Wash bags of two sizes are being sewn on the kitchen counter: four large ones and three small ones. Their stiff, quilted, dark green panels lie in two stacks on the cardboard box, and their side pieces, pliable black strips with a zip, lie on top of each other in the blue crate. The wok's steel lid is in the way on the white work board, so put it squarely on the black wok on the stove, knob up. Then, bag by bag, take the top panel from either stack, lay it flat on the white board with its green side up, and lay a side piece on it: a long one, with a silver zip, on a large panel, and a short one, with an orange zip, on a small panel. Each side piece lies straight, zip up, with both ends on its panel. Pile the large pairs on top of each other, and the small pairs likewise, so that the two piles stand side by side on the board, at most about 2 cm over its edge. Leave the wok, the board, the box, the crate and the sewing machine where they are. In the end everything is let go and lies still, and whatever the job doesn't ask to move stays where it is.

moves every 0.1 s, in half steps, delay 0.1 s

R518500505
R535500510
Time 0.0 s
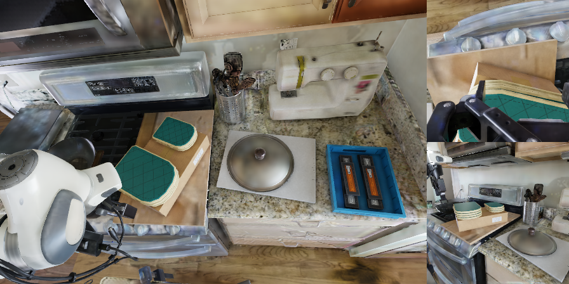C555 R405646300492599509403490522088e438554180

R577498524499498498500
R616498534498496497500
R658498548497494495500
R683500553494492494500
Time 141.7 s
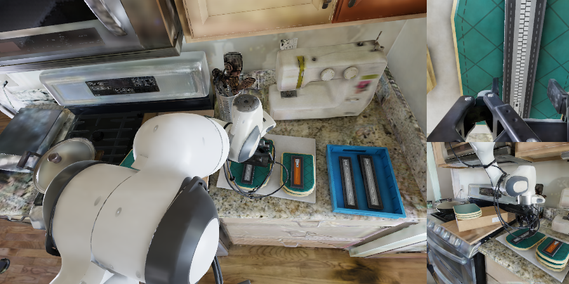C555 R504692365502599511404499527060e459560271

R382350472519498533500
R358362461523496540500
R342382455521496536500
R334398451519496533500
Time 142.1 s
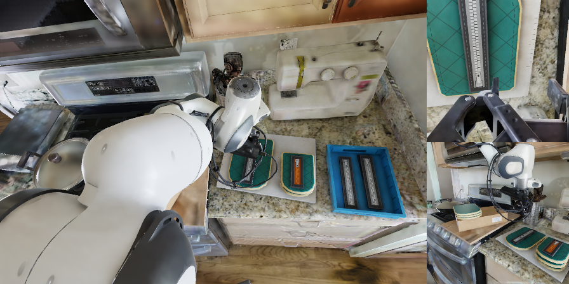C555 R489670367487597522405481527060e454551258

R325420452512500526494
R321436452506502520494
R316454453499504513491
R313466455494508509495
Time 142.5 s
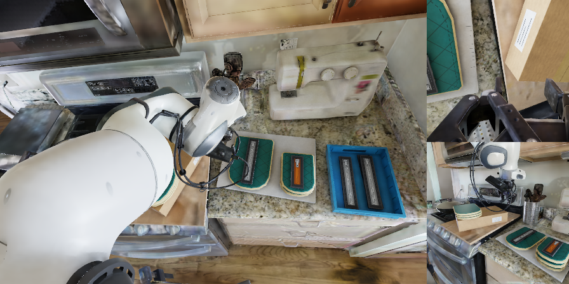C555 R464658365475592530409467524053e447545245

R312478458489512505491
R317486462487514502494
R324494464485516495490
R332498466485516491494
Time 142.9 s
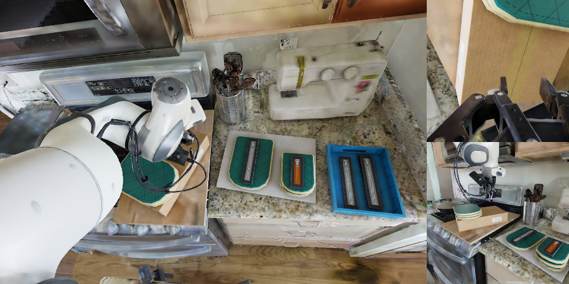C555 R434654362472592526411465530042e440543239

R336500468485516491490
R336500471485516491494
R337500477485516491493
R336502483485516491500
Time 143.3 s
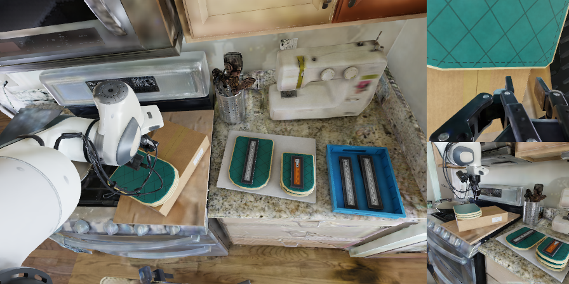C555 R407654357476595520413470538031e436543238

R349508488483514492500
R361516492481514493500
R398518497482512495500
R426518500485510495500
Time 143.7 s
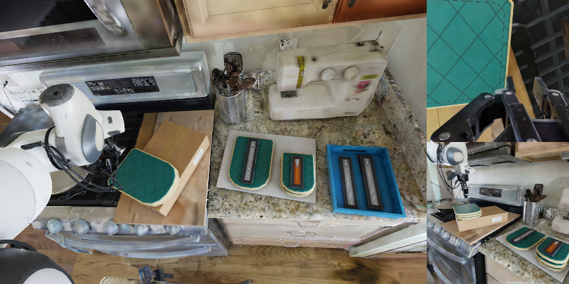C555 R383653355480597517414475545029e433544241

R463516502488506496500
R487512502492504495500
R499508498494502494500
R502506496494500494500
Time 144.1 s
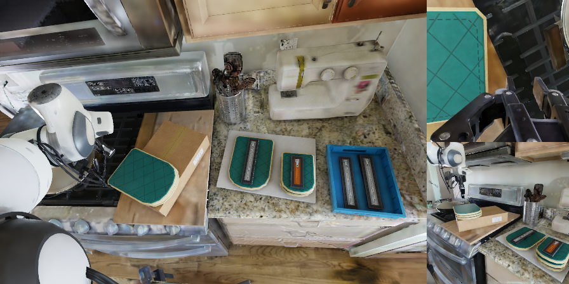C555 R376655356480597514416476549029e433546247

R503504493494500494500
R505504492496500493500
R503504493
R502502496
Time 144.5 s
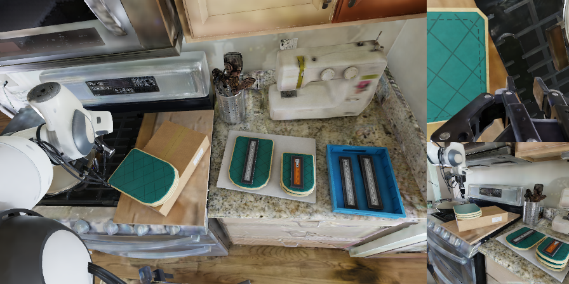C555 R376655355482598512416478549029e433546248

R501502497
hold
hold
hold
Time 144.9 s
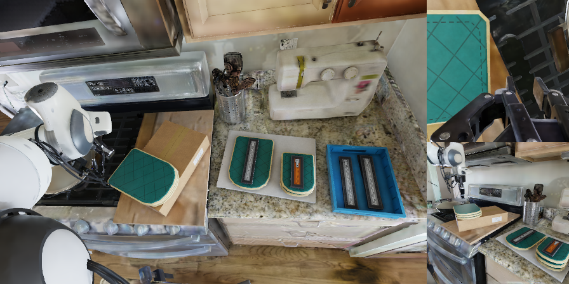C555 R376656355483598512415480549029e433546248

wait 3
R498516501
R497532502
R495552503
R493566507
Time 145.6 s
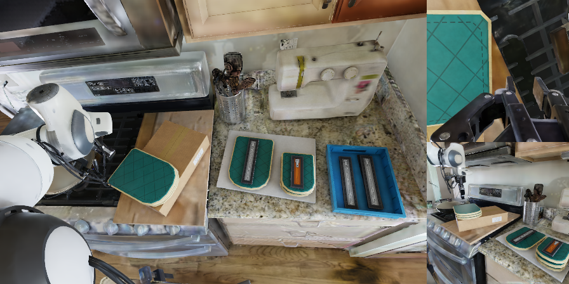C555 R376658355484598511415481549029e433546249

R493564507
R496556505
R513536494
R528518484
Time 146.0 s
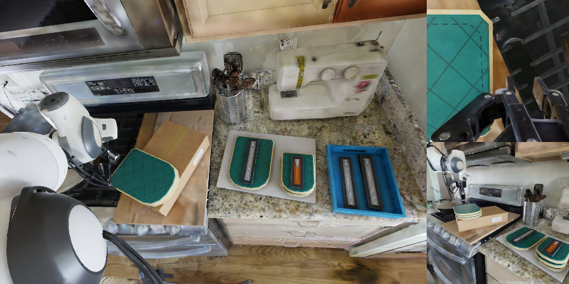C555 R375666355484598510415481549029e433548254

R543506474
R554498465
R560492461507498503500
R563492457505498504500
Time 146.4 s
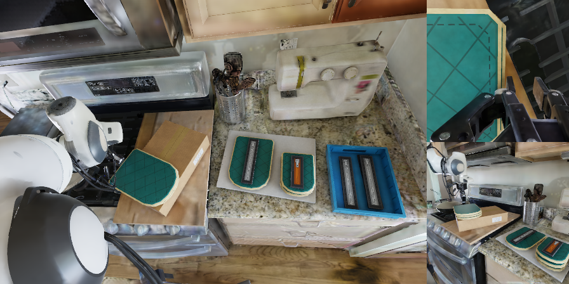C555 R379669354484598509415481550029e433548254

R549474466
R534460475
R542440473504498509500
R558430465500494519500
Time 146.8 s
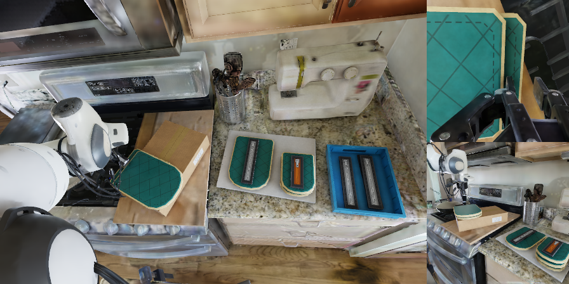C555 R384666351483598510416480550028e434546247

R605440446494492535500
R644458432493488548500
R669474423494488557500
R677484420494488561500
